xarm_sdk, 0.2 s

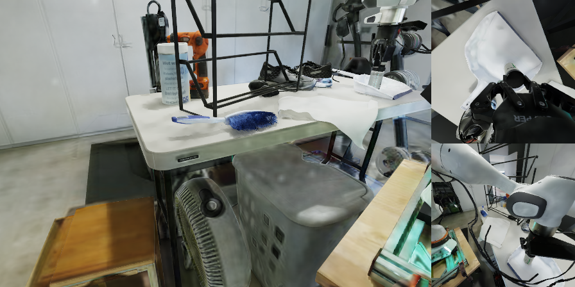R 560 374 102, -1 -2 -100, -78 -62 2, 49. Camera -636 51 253, 59 68 -43, 75 -66 -1
arm.set_servo_cartesian([560.4, 374.4, 102.5, 179.0, -0.4, -51.7])
arm.set_gripper_position(476)

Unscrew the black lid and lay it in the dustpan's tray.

arm.set_servo_cartesian([560.2, 375.3, 98.4, 179.5, -0.1, -19.9])
arm.set_gripper_position(91)
